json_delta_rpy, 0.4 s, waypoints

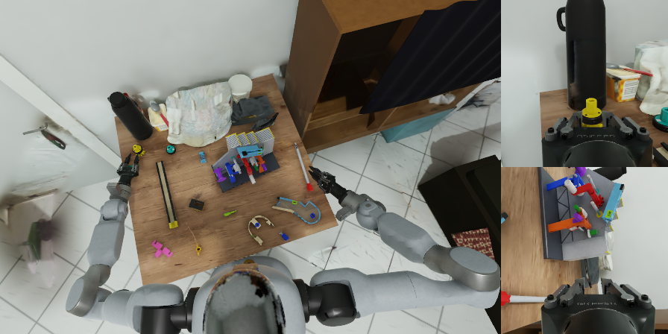R 460 -294 174, 77 57 -28, 34 0 94, 26. L 640 506 68, 96 -9 -25, -9 -100 -1, 32. Camera 78 -21 1264, 36 -2 -93, -8 -100 -1

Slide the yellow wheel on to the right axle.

{"right": {"position": {"x": 0.0, "y": -0.1, "z": 0.0}, "rotation": {"roll": -0.1, "pitch": 0.0, "yaw": 0.0}, "grip": 0.26}, "left": {"position": {"x": 37.1, "y": -3.1, "z": -8.6}, "rotation": {"roll": 0.0, "pitch": 0.0, "yaw": 0.4}, "grip": 0.32}}
